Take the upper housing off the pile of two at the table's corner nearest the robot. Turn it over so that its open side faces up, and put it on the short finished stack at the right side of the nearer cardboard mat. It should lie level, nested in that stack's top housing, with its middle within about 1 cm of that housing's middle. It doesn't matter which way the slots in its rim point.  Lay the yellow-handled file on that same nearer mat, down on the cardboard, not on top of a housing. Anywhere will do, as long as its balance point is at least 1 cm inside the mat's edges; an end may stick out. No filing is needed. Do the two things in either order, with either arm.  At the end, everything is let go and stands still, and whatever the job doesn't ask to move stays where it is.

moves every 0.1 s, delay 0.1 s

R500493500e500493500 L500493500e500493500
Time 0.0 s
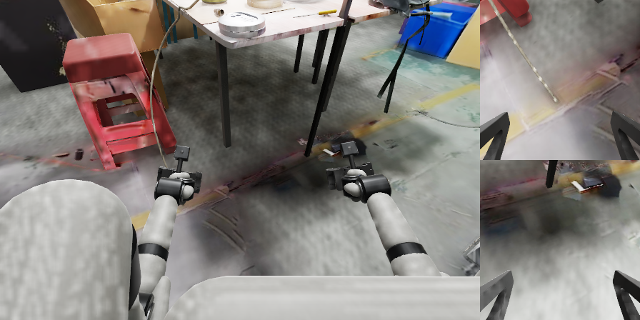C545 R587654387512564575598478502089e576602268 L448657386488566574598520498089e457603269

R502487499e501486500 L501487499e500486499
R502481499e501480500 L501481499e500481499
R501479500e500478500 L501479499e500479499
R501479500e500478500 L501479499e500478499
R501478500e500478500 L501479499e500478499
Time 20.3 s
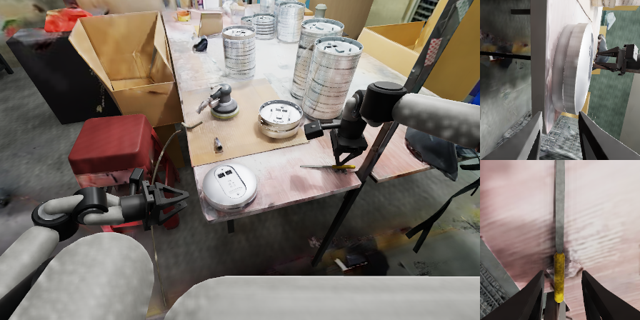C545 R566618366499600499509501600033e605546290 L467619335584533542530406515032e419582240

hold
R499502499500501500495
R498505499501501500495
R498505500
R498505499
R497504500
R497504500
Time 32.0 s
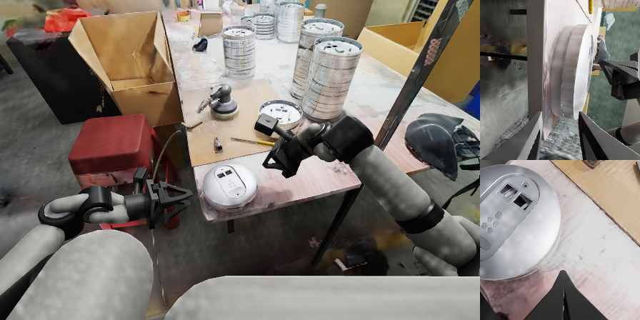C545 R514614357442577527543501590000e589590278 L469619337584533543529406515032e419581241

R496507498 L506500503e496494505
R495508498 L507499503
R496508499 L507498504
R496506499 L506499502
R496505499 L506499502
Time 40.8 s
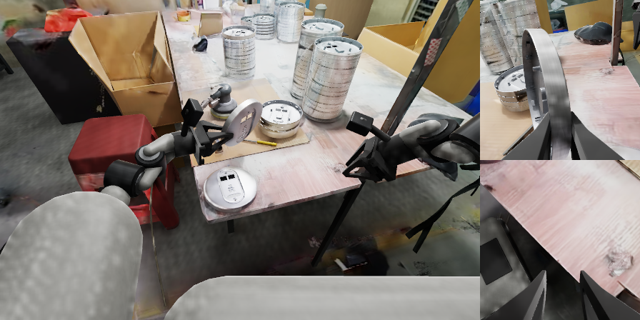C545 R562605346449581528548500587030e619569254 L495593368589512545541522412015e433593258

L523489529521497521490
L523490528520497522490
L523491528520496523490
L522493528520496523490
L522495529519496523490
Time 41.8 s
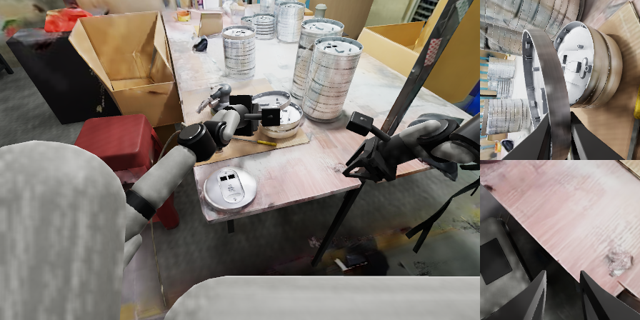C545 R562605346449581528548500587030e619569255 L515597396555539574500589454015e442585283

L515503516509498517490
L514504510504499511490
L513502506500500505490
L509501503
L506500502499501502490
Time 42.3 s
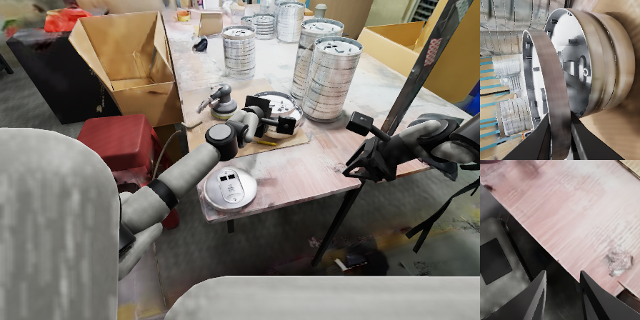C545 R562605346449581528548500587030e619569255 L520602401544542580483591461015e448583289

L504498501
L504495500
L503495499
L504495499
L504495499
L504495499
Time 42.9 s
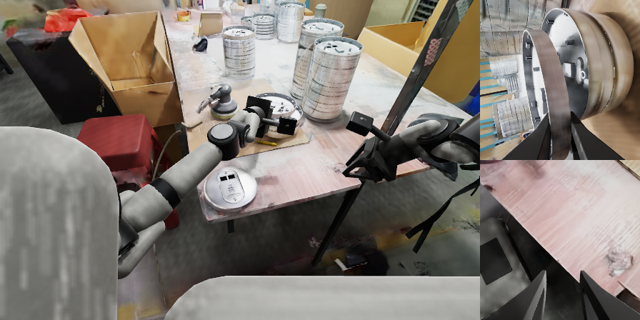C545 R562605346449581528548500587030e619569255 L520603402543543579482590460015e449583290

L503495499
L502496500
L501498500
hold
hold
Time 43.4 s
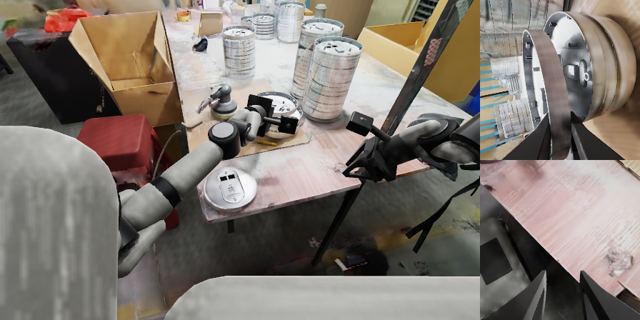C545 R562605346449581528548500587030e619569255 L521602402543543579482590461015e449582290

hold
L504500501499500501490
L507501501497500502490
L509501502497500502490
L508501504497499502490
L507502504497499501490
L507503503496499501490
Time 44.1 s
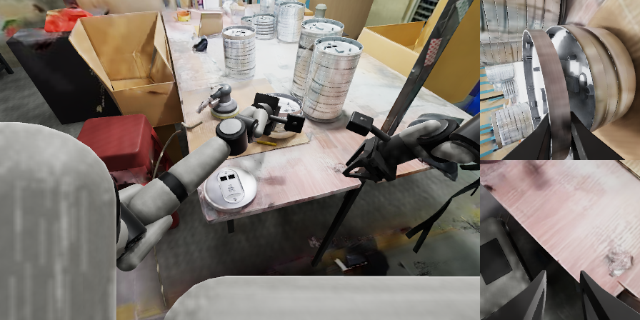C545 R562605346449581528548500587030e619569255 L525603402543548577479588457015e452581292

L505503503
L503502503
L500502502
L499502501
hold
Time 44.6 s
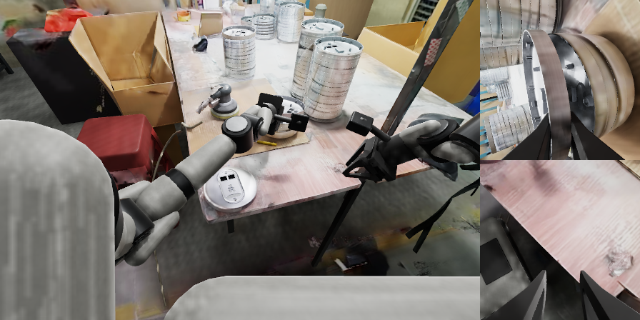C545 R562605346449581528548500587030e619569255 L528604403542551575478586454015e454581294

hold
hold
hold
L499499501500500500514
L499498501500500500506
L500497501498500501500
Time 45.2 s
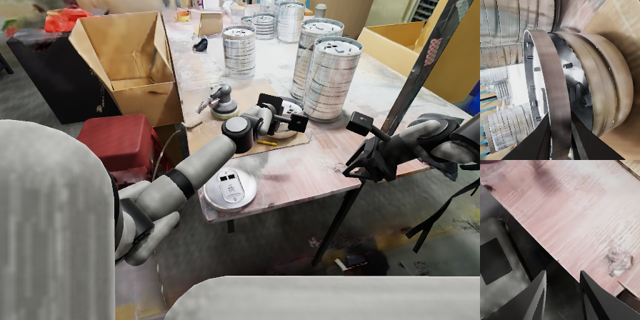C545 R562605346449581528548500587030e619569255 L527604403542551575478586454019e454581294

L500498501496500502500
L500500501491500504500
L499503500487499506500
L500503500485500506500
L502502499485500506500
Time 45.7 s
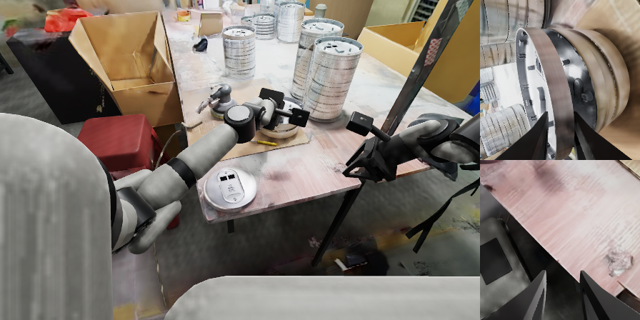C545 R562605346449581528548500587030e619569255 L527604404537562569472578444021e455577297

L500500497491500503500
L499497494497500500500
L496500492
L494503491
L493504490497500500500
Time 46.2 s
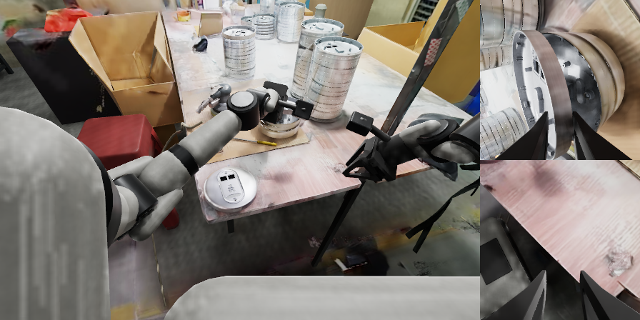C545 R562605346449581528548500587030e619569255 L527601403535569564469572438021e456574300

L494503488497500500500
L491496485
L488492482
L480488476
L475487470497499500500
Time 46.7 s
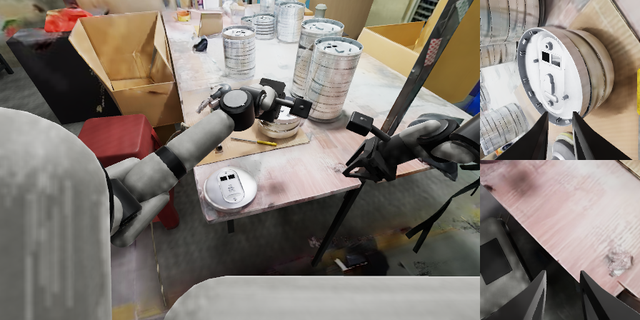C545 R562605346449581528548500587030e619569255 L524596397535569564469573439021e449573297

L471486468496499501500
L471486469496499501500
L480494483
L490504493
L495510497497500500500
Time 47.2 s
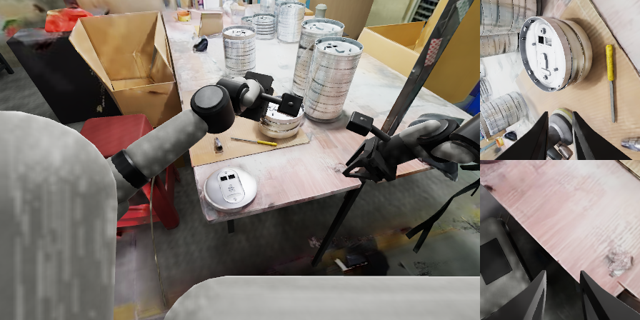C545 R562605346449581528548500587030e619569254 L515587386534569564468572438021e437570290

L497507497
L498507497
L498506498
L498504499
L498502499
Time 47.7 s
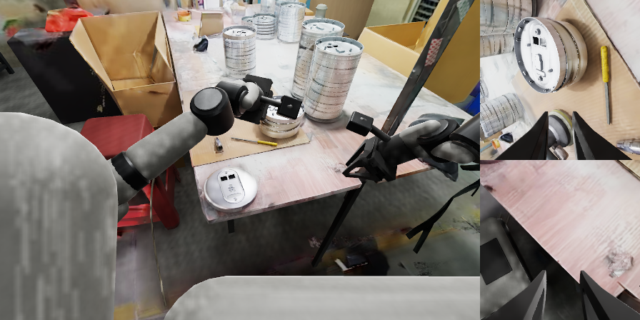C545 R562605346449581528548500587030e619569255 L515589385535570562469571437021e436571290

hold
hold
hold
hold
hold
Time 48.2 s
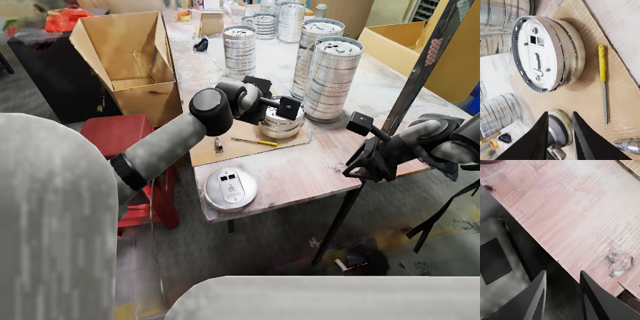C545 R562605346449581528548500587030e619569255 L514589385535571562469571437021e436571290

hold
hold
hold
hold
hold
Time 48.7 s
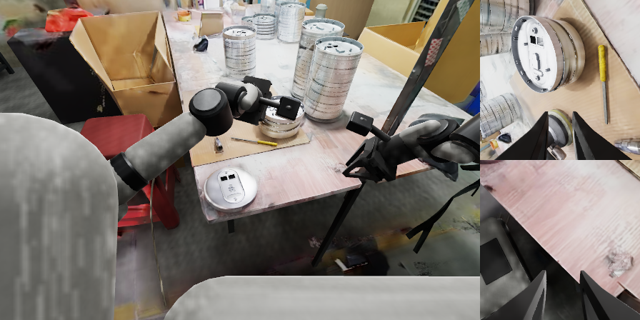C545 R562605346449581528548500587030e619569255 L514589385535571562469571437021e436571290

hold
hold
hold
hold
hold
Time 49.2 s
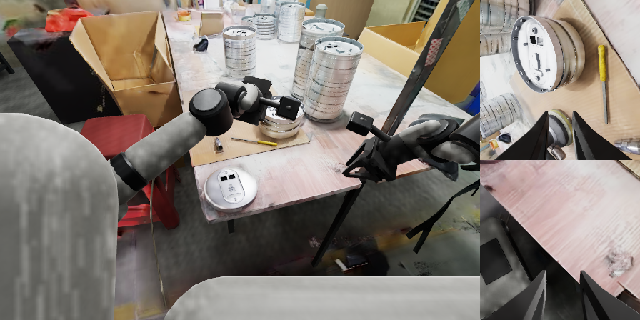C545 R562605346449581528548500587030e619569255 L514589385535571562469571437021e436571290

done
